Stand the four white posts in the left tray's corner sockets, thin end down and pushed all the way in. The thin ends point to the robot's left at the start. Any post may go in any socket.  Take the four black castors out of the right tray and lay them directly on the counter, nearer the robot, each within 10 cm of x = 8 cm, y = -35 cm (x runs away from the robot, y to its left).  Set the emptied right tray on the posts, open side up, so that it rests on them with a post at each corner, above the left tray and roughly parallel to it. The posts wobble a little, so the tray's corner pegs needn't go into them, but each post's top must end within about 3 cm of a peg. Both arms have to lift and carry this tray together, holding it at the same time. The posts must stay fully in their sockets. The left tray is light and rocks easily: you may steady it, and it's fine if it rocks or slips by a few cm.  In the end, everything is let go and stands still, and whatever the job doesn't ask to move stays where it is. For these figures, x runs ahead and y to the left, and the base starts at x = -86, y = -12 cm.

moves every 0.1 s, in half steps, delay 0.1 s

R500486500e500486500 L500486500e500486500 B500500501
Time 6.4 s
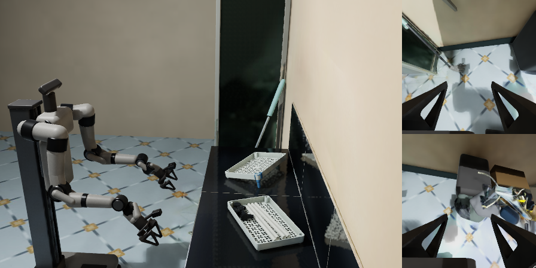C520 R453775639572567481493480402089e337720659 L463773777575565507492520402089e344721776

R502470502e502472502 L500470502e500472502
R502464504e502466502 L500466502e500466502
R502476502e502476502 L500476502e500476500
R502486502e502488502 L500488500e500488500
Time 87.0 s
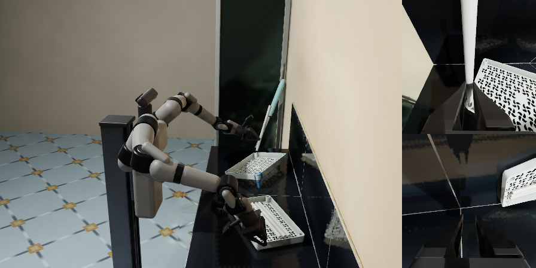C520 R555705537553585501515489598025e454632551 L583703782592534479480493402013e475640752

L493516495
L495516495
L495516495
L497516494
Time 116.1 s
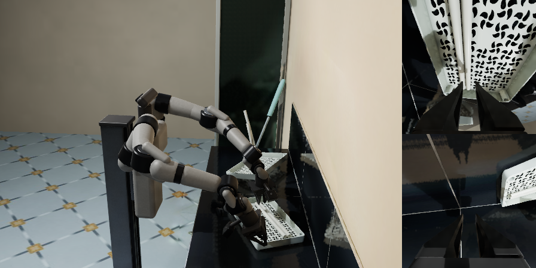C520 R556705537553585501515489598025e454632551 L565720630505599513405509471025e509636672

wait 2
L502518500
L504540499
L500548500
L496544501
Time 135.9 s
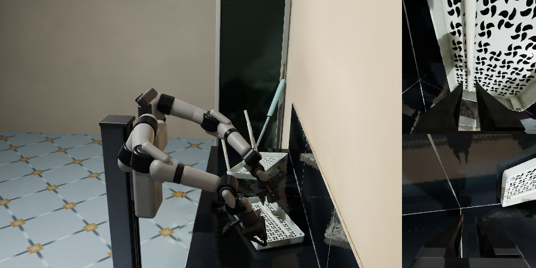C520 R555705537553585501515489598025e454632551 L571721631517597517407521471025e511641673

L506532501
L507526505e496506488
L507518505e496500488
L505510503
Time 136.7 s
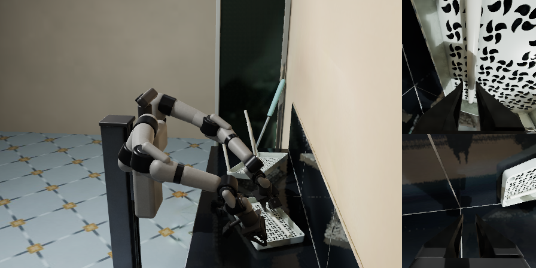C520 R555705537553585501515489598025e454632551 L572729631517597517407522470025e511645670

L502496500500500498475
L502496500500500500487
L502496500500500500487
L500498502500500500487
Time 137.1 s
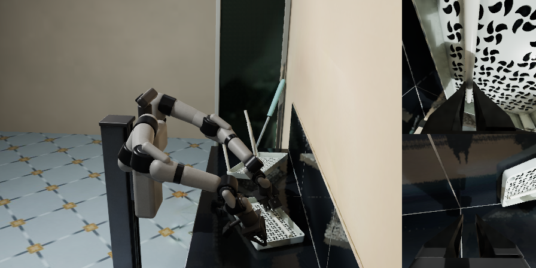C520 R555705537553585501515489598025e454632551 L573729631518597517407522470014e511645670

L500484500
L500472500
L500446502
L501426504
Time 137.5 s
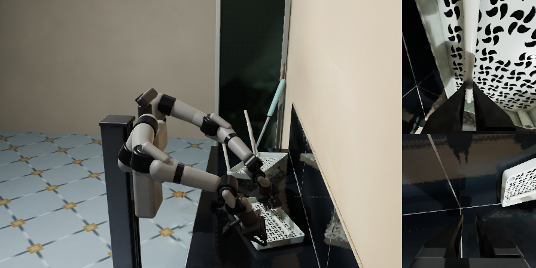C520 R555705537553585501515489598025e454632551 L572727630518597516407522471014e510643670

L501446506
L501476506e493478497
L497496507e495490495
L503496508
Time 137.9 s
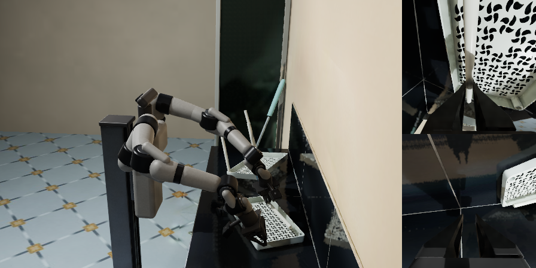C520 R555705537553585501515489598025e454632551 L572719631517597517407521471014e510638671

L504490499
L504492499
L504492499
L504492499
L504492499
L504492499
L502492500
L502492500
L504492499
L504492501
L502492500
L504492499
L504492501
L502492500
L502492500
L504492501
L504492501
L502492500
L502492500
L504492501
L504492501
L517472518489500494490
L531450536476498489490
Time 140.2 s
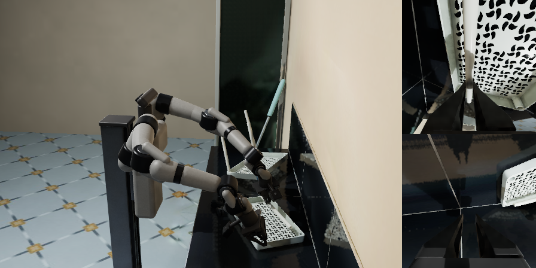C520 R555705537553585501515489598025e454632551 L572719631517597515407521471014e510637673

L552432563469494484490
L556430577469492482490
L552424579467496483490
L552414579465496481490
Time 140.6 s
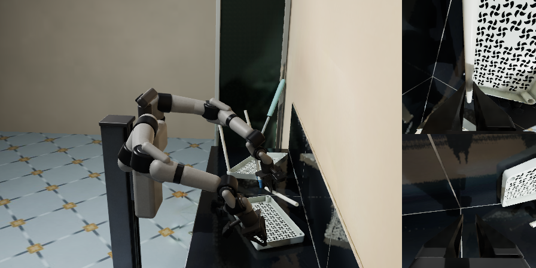C520 R555705537553585501515489598025e454632551 L579709639525597494409522465014e511632694

L556402591465494479490
L557398601465494479490
L554400605465496479490
L548402604465496481490
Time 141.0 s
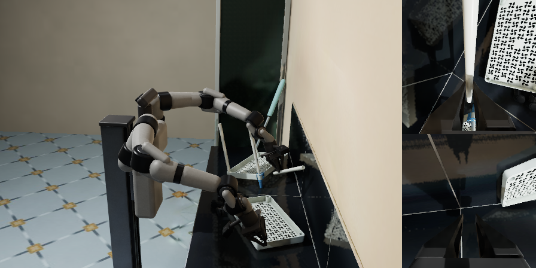C520 R555705537553585501515489598025e454632551 L590691655539587469413524458014e504626716

L542410607467494481490
L538414608469494480490
L533430612469494482490
L531438619469492482490e460516560
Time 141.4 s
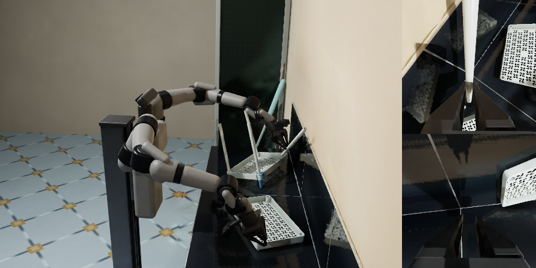C520 R555705537553585501515489598025e454632551 L599672675552570451418526450014e494624731

L531452629471488482490e462522556
L526470634473486482490
L518500635474482486490
L518512637476478485490
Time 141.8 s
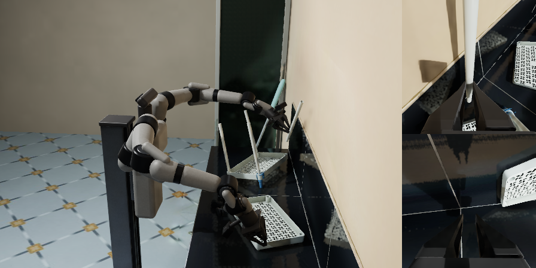C520 R555705537553585501515489598025e454632551 L606661699565550443426526438013e487627741

L518526637476470485490
L517540633476464487490
L514564627475460494490
L516570623475458496490
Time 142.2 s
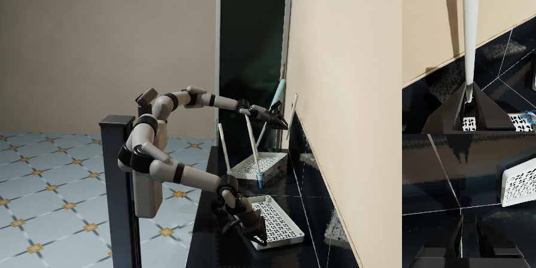C520 R555705537553585501515489598025e454632551 L610667725580533450443519420013e484633746

L520568612475454498490
L525564603474452500490
L530550581474458500490e522552497
L530542570474462502490e525552492
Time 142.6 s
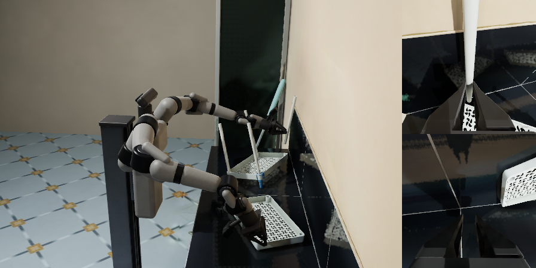C520 R555705537553585501515489598025e454632551 L614680749594524474472504404013e486642747

L522542557478468503490
L517542546482472505490
L509536519490486503490
L502528500496496503490
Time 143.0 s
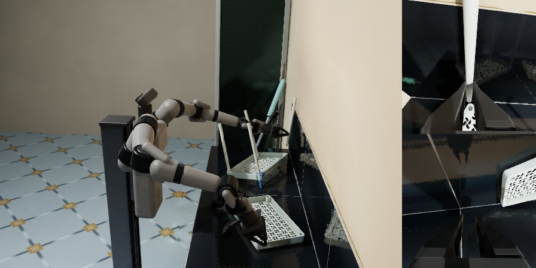C520 R555705537553585501515489598025e454632551 L619687760597522491493491401013e490650745

L500514498
hold
L501494504
L500494502
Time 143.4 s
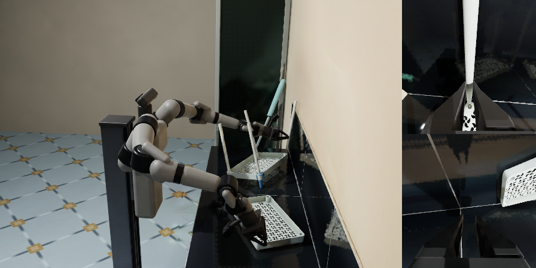C520 R555705537553585501515489598025e454632551 L619691759597523491494489401013e491652744

L500492502
L500494502
L500494502
L500494502
L500494502
L500494502
L501494504
L500494502
L500494502
L500496500
L500496500
L500496500
L500496500
L500496500
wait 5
L496504499
L492510497
L488516498
L486524498499500504490
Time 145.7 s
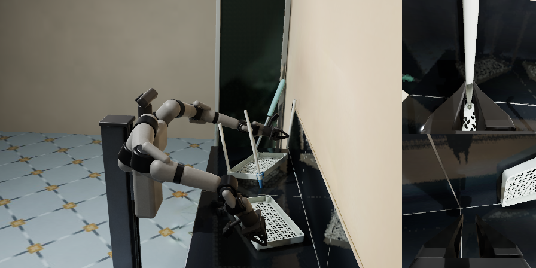C520 R555705537553585501515489598025e454632551 L618690759597521492494490401013e490651745

L490518497
L494514499
L496518499
L496520499
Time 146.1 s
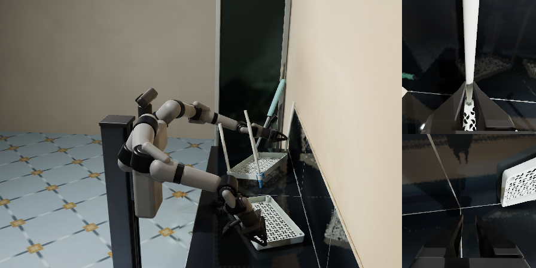C520 R555705537553585501515489598025e454632551 L617693758597522492494489401013e489652746

L496518499
L498516498
L500516498
L503516495
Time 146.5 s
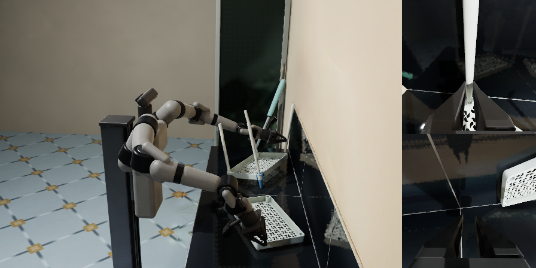C520 R555705537553585501515489598025e454632551 L616695758597523492494489401013e489653745

L504514499
L504512499500500498490
L502508498499500490490
L500506498498500486490
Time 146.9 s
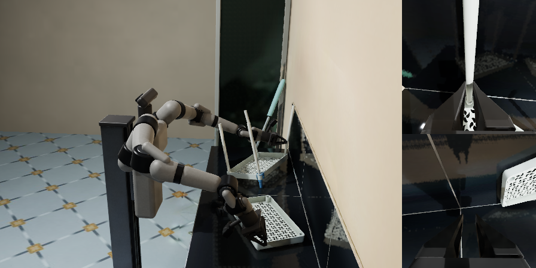C520 R555705537553585501515489598025e454632551 L617698758597521492495489401013e490655745

L492512497498500484490
L489512495497500480490
L487516496497500480490
L489518494497500482490
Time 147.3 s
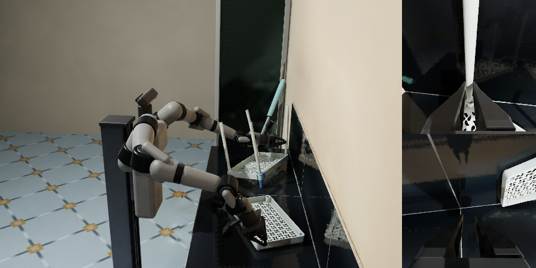C520 R555705537553585501515489598025e454632551 L615698759600508494495490401013e490659745

L491516493496502486490
L491516495496502488490
L492512499498500484490
L492512497498500484490
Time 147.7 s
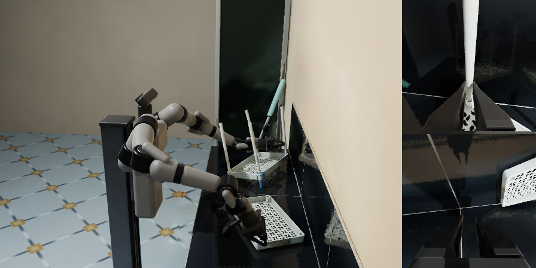C520 R555705537553585501515489598025e454632551 L614700758600496495494489401013e490665744

L495514495499502494490
L499508494
L501500496
L501500496
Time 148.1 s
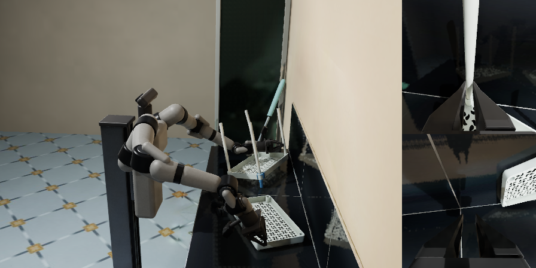C520 R555705537553585501515489598025e454632551 L613702758600491496495488401013e490668743

L501500496
L501500496
hold
hold
hold
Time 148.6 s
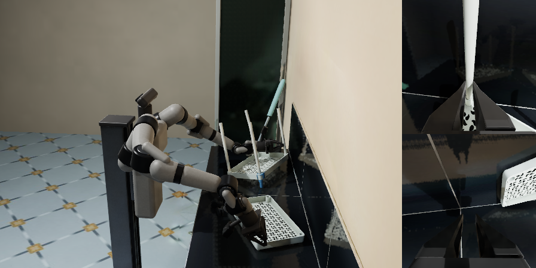C520 R555705537553585501515489598025e454632551 L613701758599491495494488401013e490668743

L500504498
L502506498
L502504498
hold
hold
